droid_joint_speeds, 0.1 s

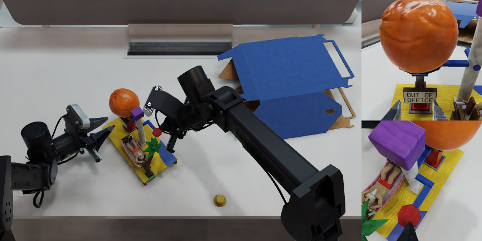R joints 34 129 119 -47 -22 -32, 436 62 139, 19 60 -78, 95 -31 0, 0. L joints 7 116 51 52 57 12, 468 216 102, 63 -76 -16, -77 -64 1, 31. Camera -3 10 867, 53 1 -85, 1 -100 -1

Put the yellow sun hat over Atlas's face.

[-0.02, -0.04, 0.05, -0.12, 0.00, -0.07, 1.00, -0.01, 0.01, -0.01, 0.02, 0.00, 0.00, 0.64]
